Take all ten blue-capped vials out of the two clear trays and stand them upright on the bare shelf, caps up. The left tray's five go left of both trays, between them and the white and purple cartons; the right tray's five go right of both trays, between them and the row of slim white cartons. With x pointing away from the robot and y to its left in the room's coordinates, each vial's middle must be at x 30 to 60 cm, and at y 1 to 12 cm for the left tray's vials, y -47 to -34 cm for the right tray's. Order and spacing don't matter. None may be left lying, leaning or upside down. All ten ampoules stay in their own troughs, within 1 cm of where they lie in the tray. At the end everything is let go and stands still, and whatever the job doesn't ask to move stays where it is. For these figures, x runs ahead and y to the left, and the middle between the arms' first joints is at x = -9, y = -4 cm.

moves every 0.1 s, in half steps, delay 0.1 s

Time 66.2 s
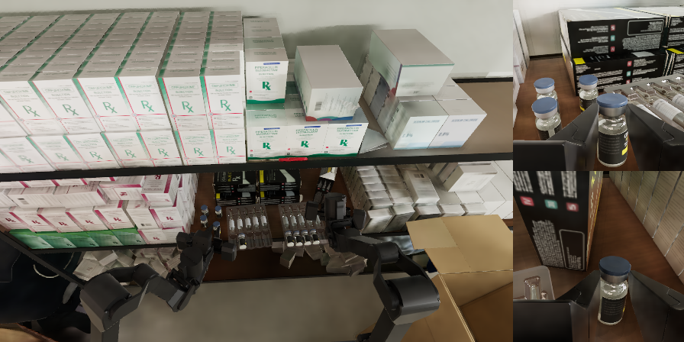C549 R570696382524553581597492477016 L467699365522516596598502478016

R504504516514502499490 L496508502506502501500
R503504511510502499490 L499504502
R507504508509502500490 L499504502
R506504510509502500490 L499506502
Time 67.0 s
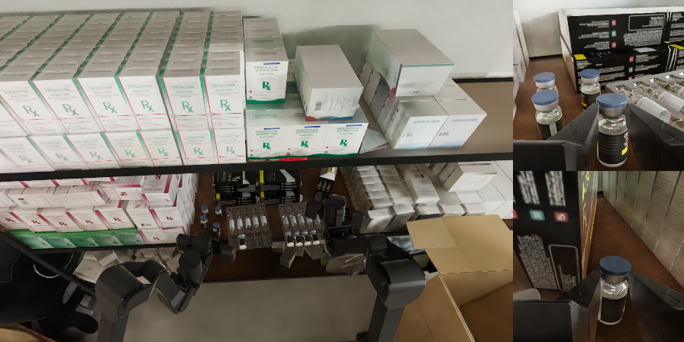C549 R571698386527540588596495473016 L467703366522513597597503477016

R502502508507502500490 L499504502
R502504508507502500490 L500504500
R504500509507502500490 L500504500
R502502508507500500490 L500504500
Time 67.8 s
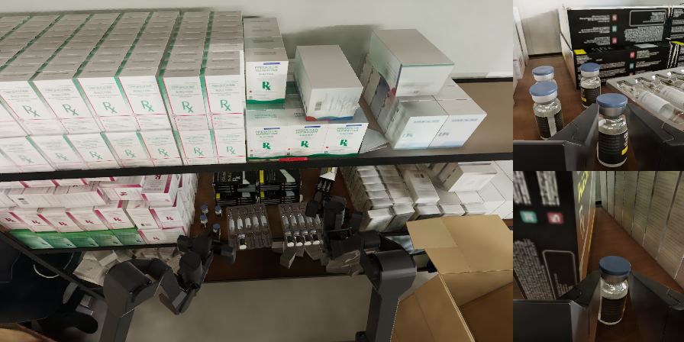C549 R572700389528534590596496471016 L466704366523511597597502477016

R500508500 L500508500
L500504500
hold
L498506499
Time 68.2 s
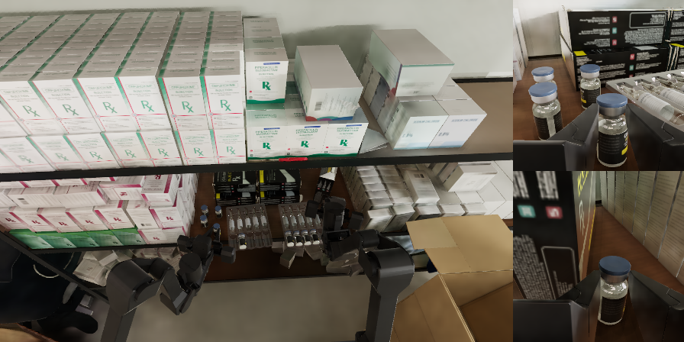C549 R572701389528533590596497471016 L467704366523510597597502477016

L498506499
L498504499
hold
L498504499
hold
R500502500500502500514 L498504499499500502515
R500500500500500500515 L498504499499500502515
R500498500500500500512 L500504500499500502510
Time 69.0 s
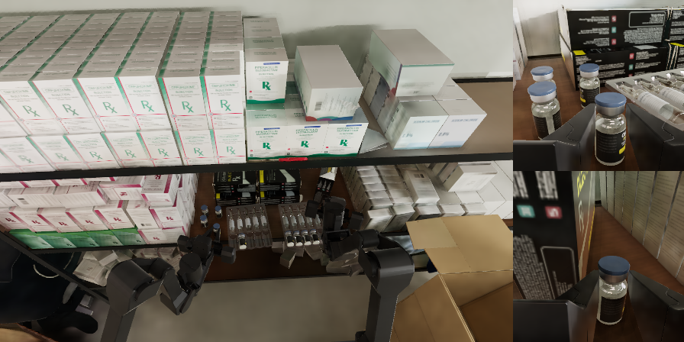C549 R572702388529534589596496471034 L466706366523512597597503477033

R501496503
R501494503
R499496502
hold
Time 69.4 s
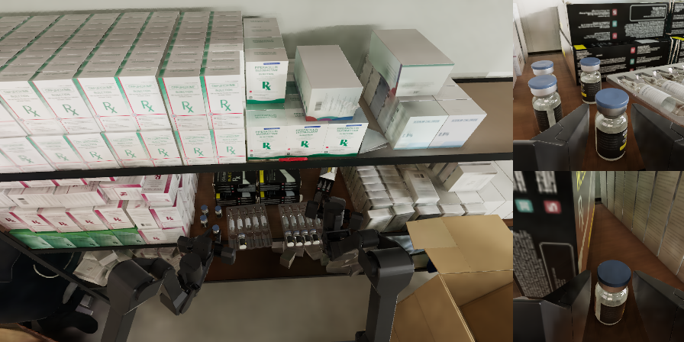C549 R572701389528534590596496471029 L466706366523511597597503477029

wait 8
R499486495 L498488492
R495476485 L496474486
R495470485 L496470484
R495470485 L496470484
R490484481483496502500 L506480490485498498500
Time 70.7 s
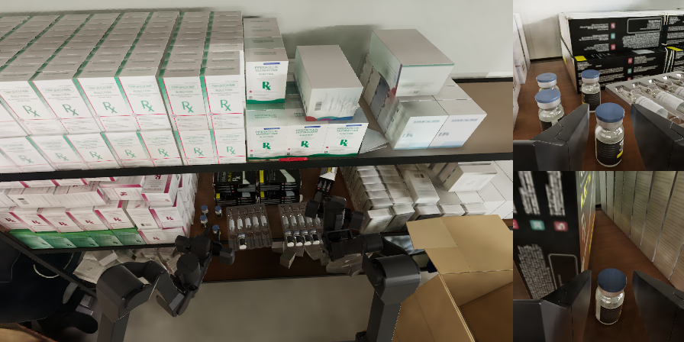C549 R571696386528534590596496471029 L466700363523511597597503477029

R485498478468492503500 L514494496469496498500
R481504477461490503494 L517502498462494499495
R480504479461492503494 L517500498462494499495
R480504479461492503500 L519496499464494498500
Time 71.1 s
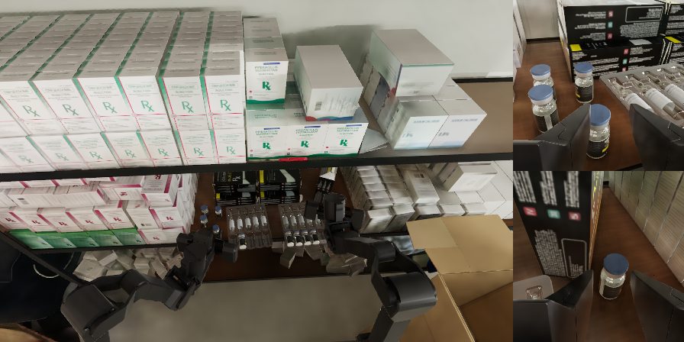C549 R568695382523555580597492478020 L469700362520533592598498480020

R479504476462492506500 L520498498463494497500
R479504476462492506500 L520498498463494497500
R482506476461492503500 L520498498464496498500
R481502477463490504500 L517500498464496498500
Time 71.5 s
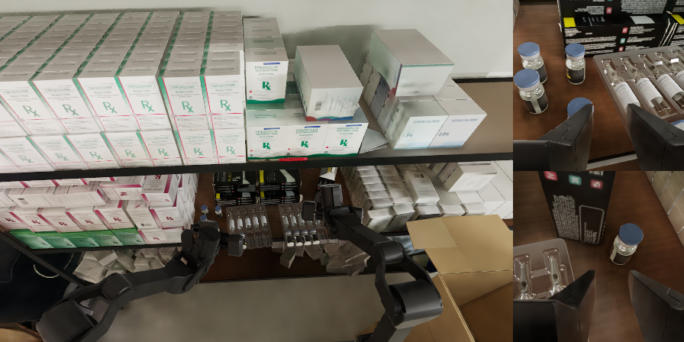C549 R565696378517573566598491484023 L472700361516553583599493485024

R482504476463490504500 L519500499464496498500
R480504475463492504500 L520502498462494499500
R477504475461492503500 L521506496460494498500
R487502486476494502500 L511504497475496500500
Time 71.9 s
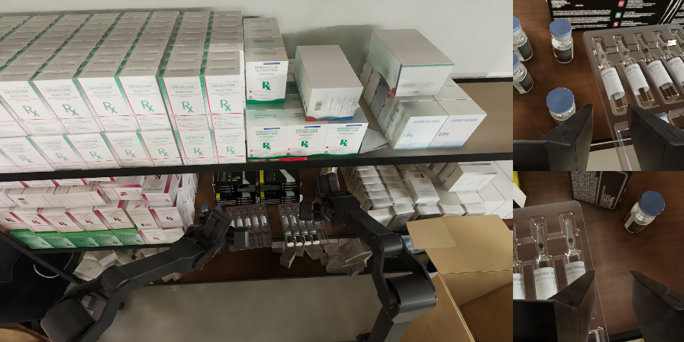C549 R560696373511590543599491493023 L476700359514575565599488492024

R487502486477494503500 L511504497476496498500
R487504483473494503500 L514506496470496499500
R487502486478496501500 L513500498478498499500
R487504486478494501500 L510506499478498499500
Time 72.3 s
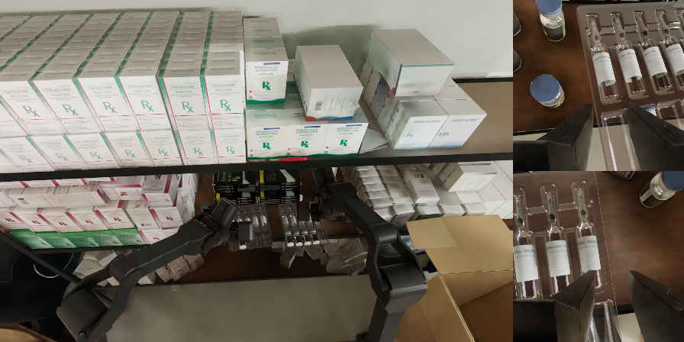C549 R558696371508595529600492498023 L478701358513584553599486497024

R487502486476494502500 L513504501475496500500
R488500484476494502500 L514504499473496499500
R488502484478494501500 L512506495475496500500
R489502487480494502500 L511506497478498499500
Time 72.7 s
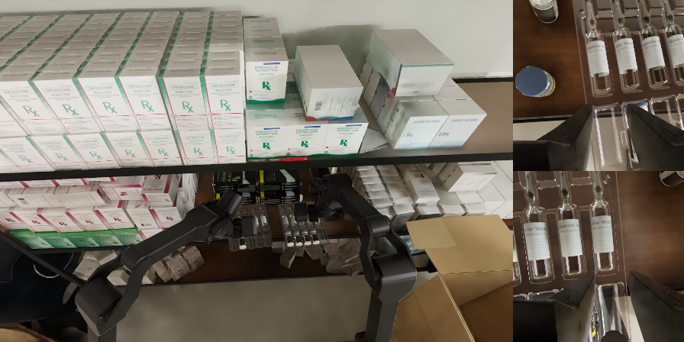C549 R556697368506599513600493503023 L481702357512592538599486502024

R489502487480496502500 L510504499480496498500
R490502490483496502500 L510504499482496499500
R492502491486496501500 L510502499482498499500
R492502491486496501500 L510502499485498498500
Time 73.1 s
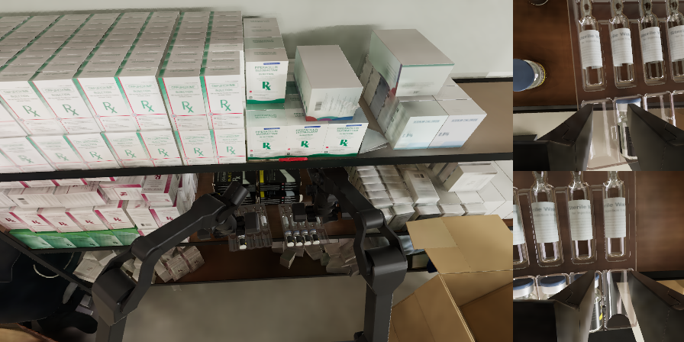C549 R554697366505600501600495507023 L483702356512596525599486506024

R493502492487498502500 L507504500487498499500
R495504493487498502500 L505504499487498499500
R495502493487498502500 L506504497487498499500
R495502493488496500500 L506504497487498499500
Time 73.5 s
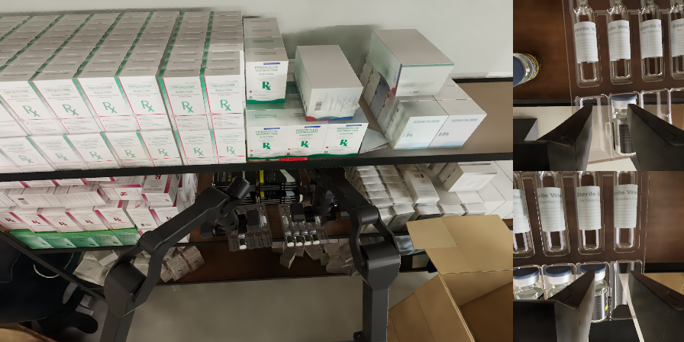C549 R553698365503600492600497509023 L484703355513598516599486509024

R495504493488496500500 L505504499487498499500
R494504494488496500500 L507502500487498499500
R493502492487498502500 L507504500487498499500
R494504490487498502500 L507502500487498499500
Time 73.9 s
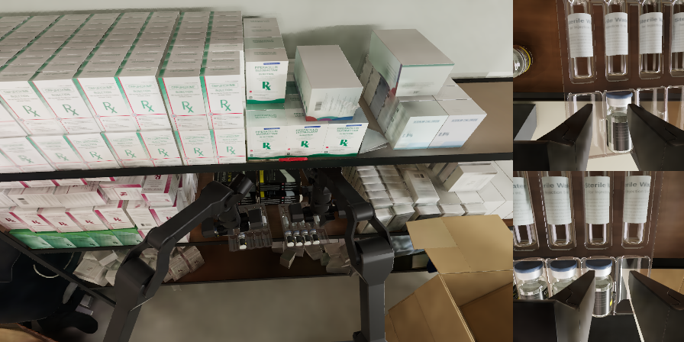C549 R551698364503599484599498511023 L486703355512599508599487511024

R493504492487498502500 L506504497487498499500
R495502493487498502500 L505502499487498499500
R496500495493498500500 L503502499491498500500
hold
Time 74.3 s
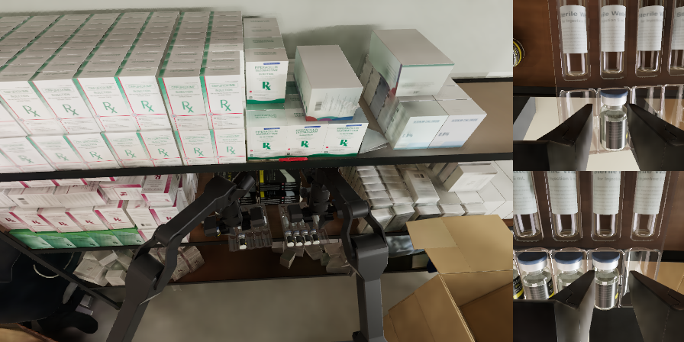C549 R550699362502597476599501512023 L487703354513599499598487513024

hold
hold
hold
hold
